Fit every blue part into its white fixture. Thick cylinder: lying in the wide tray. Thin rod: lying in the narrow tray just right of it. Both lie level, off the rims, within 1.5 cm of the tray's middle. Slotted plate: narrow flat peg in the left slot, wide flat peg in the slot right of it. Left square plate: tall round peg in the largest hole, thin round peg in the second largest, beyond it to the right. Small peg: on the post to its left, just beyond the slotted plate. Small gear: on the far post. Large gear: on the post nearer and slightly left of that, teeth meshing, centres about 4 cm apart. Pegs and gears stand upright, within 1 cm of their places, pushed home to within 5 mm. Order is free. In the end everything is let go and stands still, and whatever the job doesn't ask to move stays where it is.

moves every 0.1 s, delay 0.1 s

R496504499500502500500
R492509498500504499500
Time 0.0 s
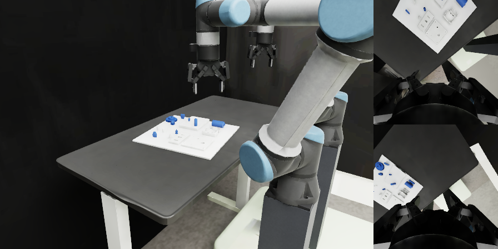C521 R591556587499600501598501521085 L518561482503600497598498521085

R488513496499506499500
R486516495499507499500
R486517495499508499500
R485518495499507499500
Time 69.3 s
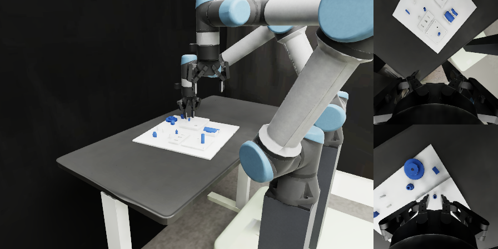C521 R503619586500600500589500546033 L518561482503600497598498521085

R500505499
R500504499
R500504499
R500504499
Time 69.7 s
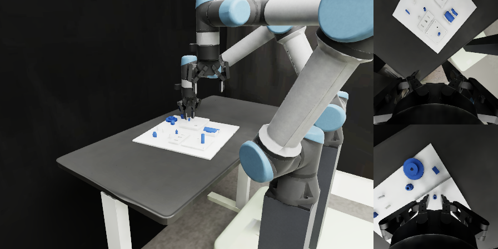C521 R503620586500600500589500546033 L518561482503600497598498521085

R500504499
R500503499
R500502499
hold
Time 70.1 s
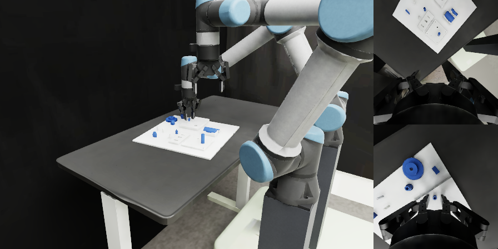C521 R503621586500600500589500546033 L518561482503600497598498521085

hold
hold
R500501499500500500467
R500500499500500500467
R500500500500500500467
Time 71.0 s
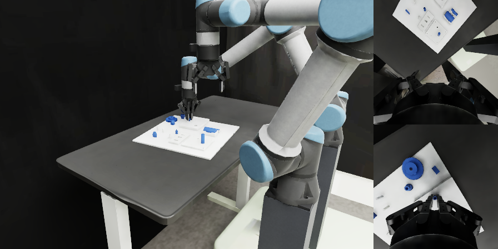C521 R503621586500600500589500546011 L518561482503600497598498521085

R500500500500500500489
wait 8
R500494500
R500488499
R500482499
R500477499
R500479499
R500480494
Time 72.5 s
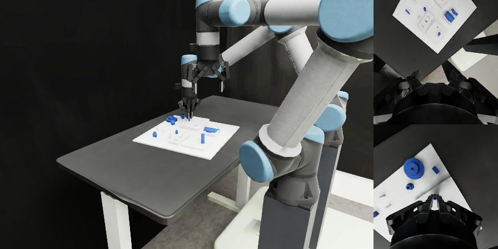C521 R503619585501600499589500546011 L518561482503600497598498521085

R501482489
R502483484
R502484481
R503484479
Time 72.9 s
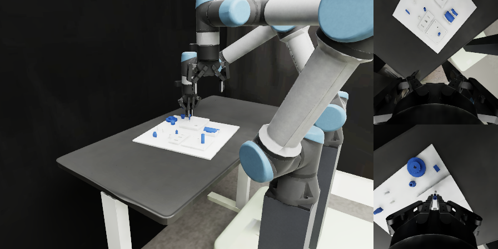C521 R504615583501600500589500546011 L518561482503600497598498521085

R504485479
R503487482
R504490481
R504492480
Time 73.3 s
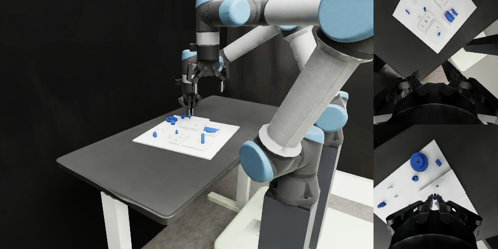C521 R504612578501600500589500546011 L518561482503600497598498521085

R504494478500500499490
R504494477
R504495476
R505495476500500498490
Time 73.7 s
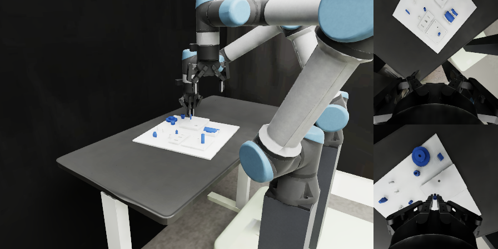C521 R505611573501600499589499546011 L518561482503600497598498521085

R505495476
R505496476
R505497476499500498490
R505498476
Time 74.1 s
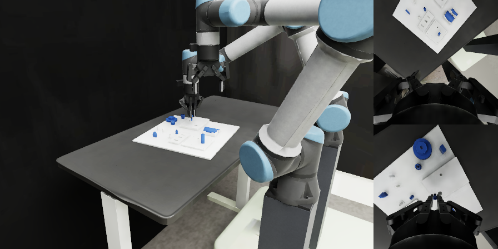C521 R506611568503600499589498546011 L518561482503600497598498521085

R505498476
R505499476
R505499475500500499490
R505499476
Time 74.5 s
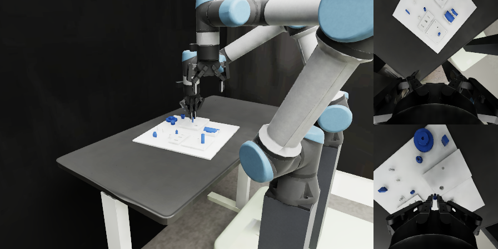C521 R507611561504600499589497546011 L518561482503600497598498521085

R504499476500500498490
R504499476
R504500476
R505500476499500498490
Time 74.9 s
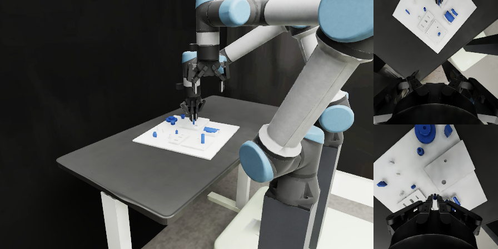C521 R508612556505600498589496546011 L518561482503600497598498521085

R505501476
R505501476
R505501476
R505501476500500499490
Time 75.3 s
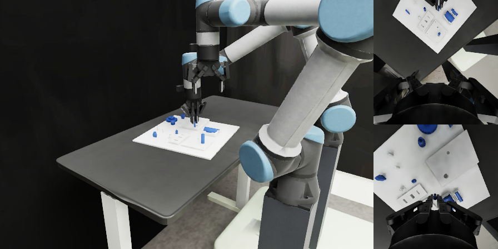C521 R509613550507600498588495546011 L518561482503600497598498521085

R504502476500500498490
R504502477
R504502479
R504503481
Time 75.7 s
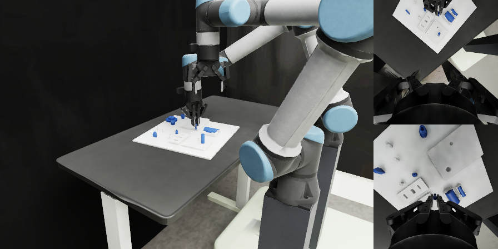C521 R510613544508600498588494546011 L518561482503600497598498521085

R504503482499500499490
R503503484
R503503485
R502503487499500499490
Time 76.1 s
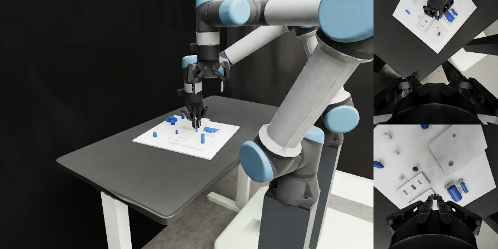C521 R511614540509600497588493546011 L518561482503600497598498521085

R502502490
R501503491
R502503492
R502504492
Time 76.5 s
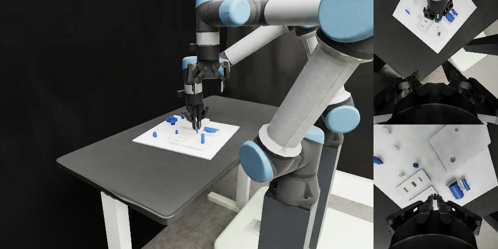C521 R511615538509600497588493546011 L518561482503600497598498521085

R502504493
R501504493
R501504494
R501504494
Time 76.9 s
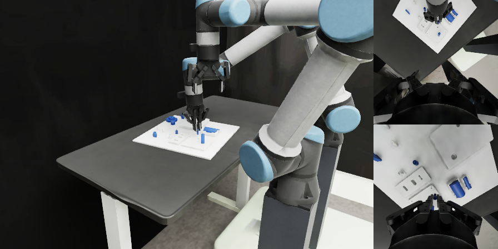C521 R512616536510599497588493546011 L518561482503600497598498521085

R501503495
R501503495
R500503496
R500503496
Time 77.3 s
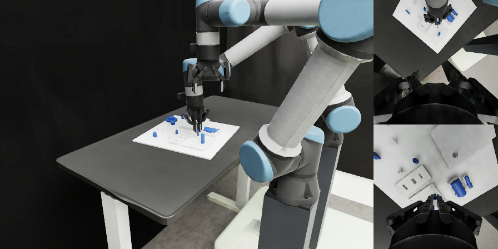C521 R512617535510599497588493546011 L518561482503600497598498521085

R500503496
R500502496
R501502496
R501502496
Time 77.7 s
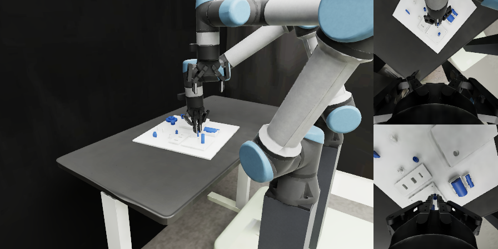C521 R512617534510599497588493546011 L518561482503600497598498521085

R501502496
R500502496
R500502496
R500502497
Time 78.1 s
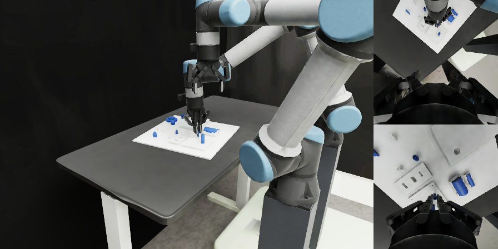C521 R512618533510599497588493546011 L518561482503600497598498521085

R500502498
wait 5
R501500499
R501501499
R501501499
R501502499
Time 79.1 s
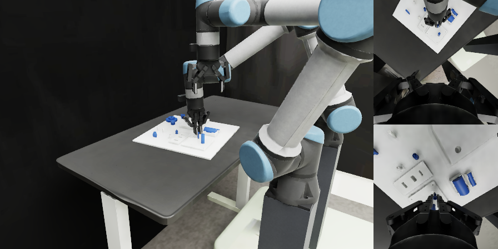C521 R512618532510599496588493546011 L518561482503600497598498521085

R500502500
R500503500
R499503500
R499503501
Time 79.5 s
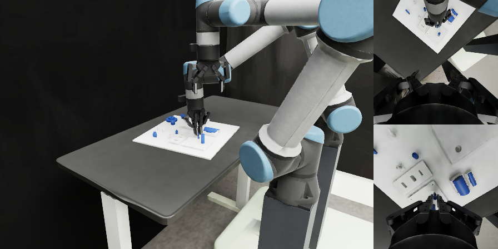C521 R513619532510599496588493546011 L518561482503600497598498521085

R499503501
R498503501
R498504501
R499504501
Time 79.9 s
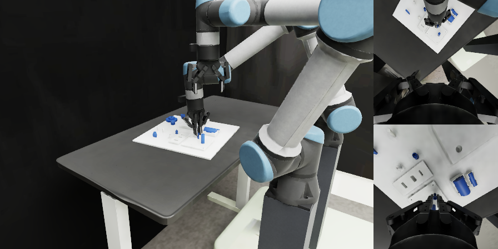C521 R512619532509600497588493546011 L518561482503600497598498521085

R499504501
R500503501
R500503501
R500502500
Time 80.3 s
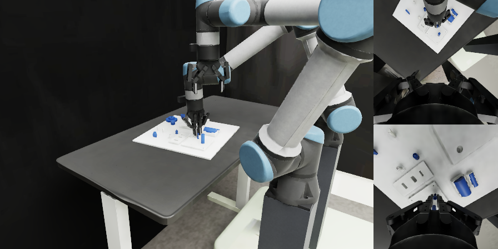C521 R512620532509600497588493546011 L518561482503600497598498521085

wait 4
R501501500501500502490
R502501499502500504490
R502501499502500505490
R502500499503500506490
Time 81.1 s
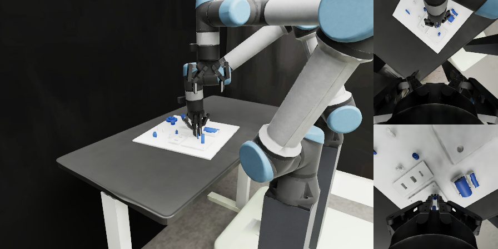C521 R512621532508600497588494546011 L518561482503600497598498521085

R502500499503500507490
R502500499503500507490
R502501499502500506490
R501501500501500504490
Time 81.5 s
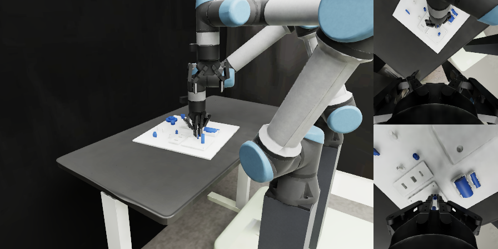C521 R512621532502600500589498546011 L518561482503600497598498521085

hold
hold
hold
hold
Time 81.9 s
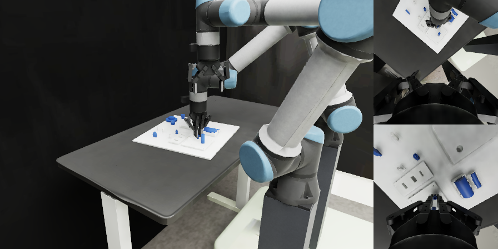C521 R512621532500600500589500546011 L518561482503600497598498521085

hold
R501500500500500500520
R501500500500500500520
R501500500500500500520
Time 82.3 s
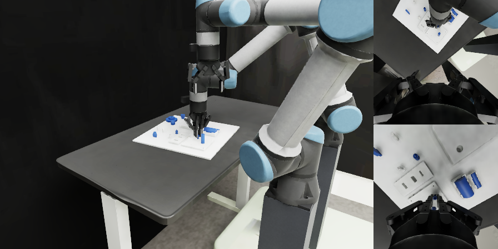C521 R512621532500600500589500546011 L518561482503600497598498521085

R501500500500500500520
R501499500500500500516
hold
hold
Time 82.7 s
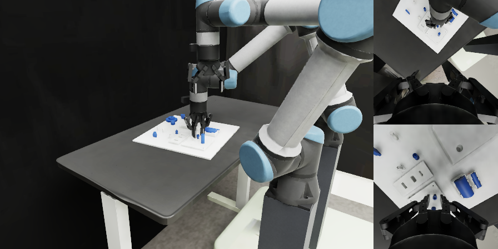C521 R513621532500600500589500546031 L518561482503600497598498521085

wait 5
R499495503500498500500
R498491507500496500500
R497486510500495500500
R496483513500494500500
R495485516500494500500
R494488519500494500500
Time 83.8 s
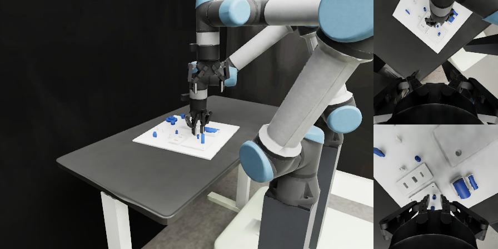C521 R512618534501600500587499550032 L518561482503600497598498521085

R493491522500494500500
R493493524500494500500
R492495525500494501500
R493496525500494500500
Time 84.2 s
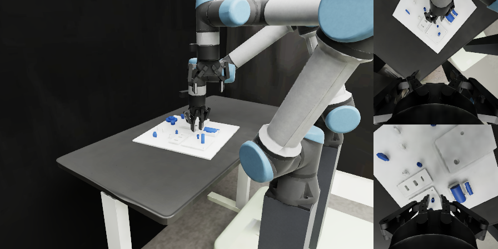C521 R511616538501600500584499554032 L518561482503600497598498521085

R493496525500494500500
R493497526500494500500
R493498526500494500500
R493499526500494500500
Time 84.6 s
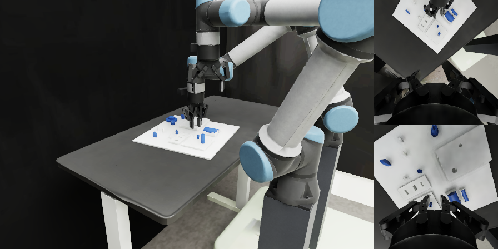C521 R509615545500600500581500559032 L518561482503600497598498521085

R493500526500494500500
R493500526500494500500
R493501526500494500500
R493501526500494500500
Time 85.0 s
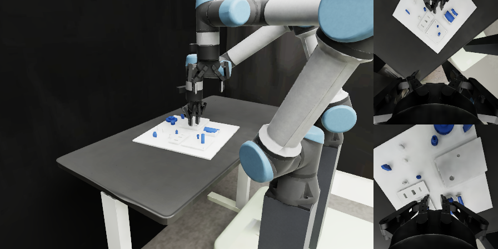C521 R508614550500600500578500562032 L518561482503600497598498521085

R494501521500495499500
R494501521500495499500
R494501522500495499500
R494501523500494499500
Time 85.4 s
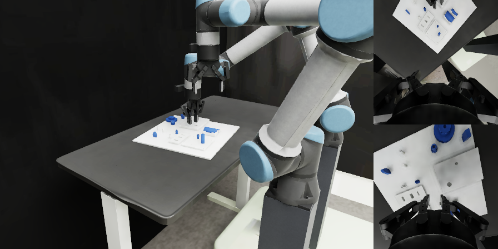C521 R507614555500600500575500566032 L518561482503600497598498521085

R494501525500494500500
R493502526500494500500
R493502526500494500500
R493502526500494500500
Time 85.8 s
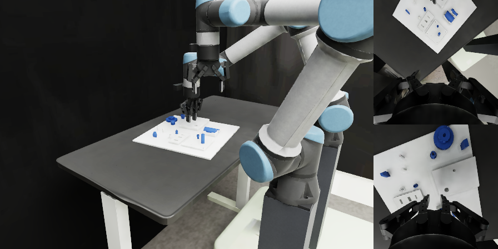C521 R505613561500600500572500570032 L518561482503600497598498521085

R494502522500495499500
R495502522500495499500
R495502522500495499500
R494502524500495499500
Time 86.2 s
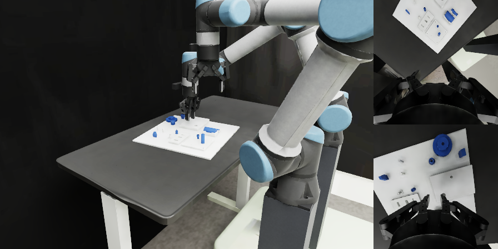C521 R504613566500600500569500573032 L518561482503600497598498521085

R494502525500494500500
R494502526500494500500
R494502526500494500500
R493502526500494500500
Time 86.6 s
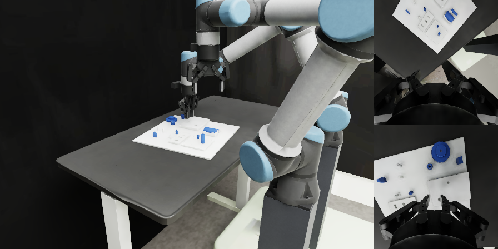C521 R503613571500600500565500576032 L518561482503600497598498521085

R494503522500495499500
R494503522500495499500
R494503522500495499500
R494503524500495500500
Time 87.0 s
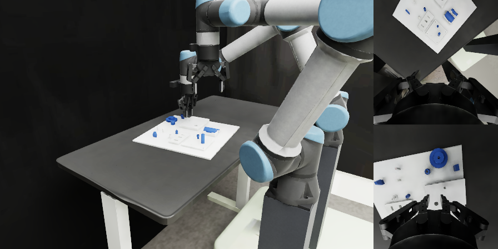C521 R501613576500600500562500579032 L518561482503600497598498521085

R494503525500494500500
R494503526500494500500
R494504526500494500500
R494504526500494499500
